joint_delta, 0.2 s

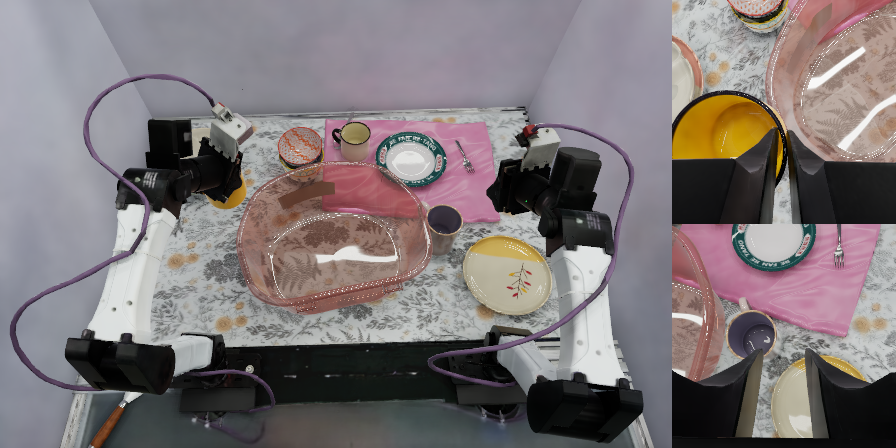R joints -9 55 62 -40 -21 -8, 286 -296 280, 84 23 -50, 23 -97 -6, 32. L joints -6 70 82 -54 21 25, 307 226 301, 65 -43 -62, -60 -79 -9, 6. Camera -208 18 982, 51 1 -86, -1 -100 -2

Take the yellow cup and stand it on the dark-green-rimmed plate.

R584561595405373380499 L368505507463576551494
